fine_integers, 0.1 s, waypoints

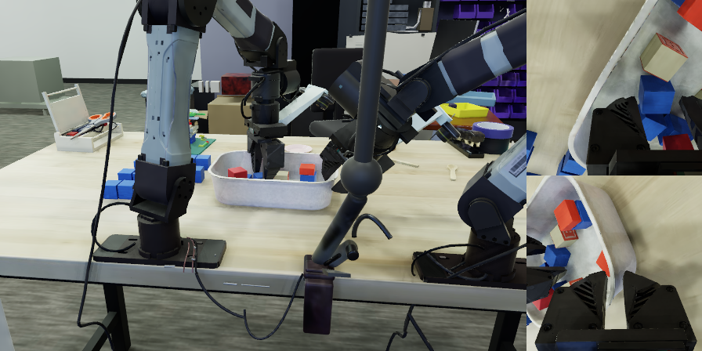R 193 -28 58, 62 32 -72, -40 -66 -64, 17. L 280 113 38, -1 1 -100, -90 -44 0, 46. Camera -547 22 349, 93 10 -36, 11 -99 0
19330,-2762,5791,-23481,8317,-6895,1651,27996,11299,3796,-26642,16578,168,4592

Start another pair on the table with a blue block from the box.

19275,-2748,5760,-23377,8200,-6909,1582,28116,11271,3558,-26626,16642,116,4534
